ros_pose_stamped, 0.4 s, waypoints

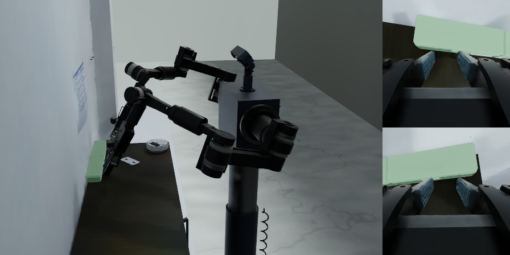R 650 -102 28, 48 3 -88, -17 -98 -12, 47. L 669 144 26, 47 -9 -88, 2 -99 12, 47. Base. Head 0 40. Camera 637 1795 793, -17 -92 -34, -98 19 0
right_pose: {position: {x: 0.6502, y: -0.1020, z: 0.0281}, orientation: {x: -0.964, y: 0.097, z: -0.245, w: 0.040}}
right_gripper: {position: 0.0469}
left_pose: {position: {x: 0.6693, y: 0.1438, z: 0.0259}, orientation: {x: 0.969, y: 0.025, z: 0.241, w: 0.054}}
left_gripper: {position: 0.0469}
base: {forward: 0.0000, left: 0.0000, turn_left: 0.000}
head: {pan: 0.000, tilt: 0.696}

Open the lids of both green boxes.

right_pose: {position: {x: 0.6528, y: -0.1031, z: 0.0381}, orientation: {x: -0.961, y: 0.103, z: -0.243, w: 0.078}}
right_gripper: {position: 0.0489}
left_pose: {position: {x: 0.6719, y: 0.1427, z: 0.0378}, orientation: {x: 0.966, y: 0.033, z: 0.238, w: 0.094}}
left_gripper: {position: 0.0485}
base: {forward: 0.0000, left: 0.0000, turn_left: 0.001}
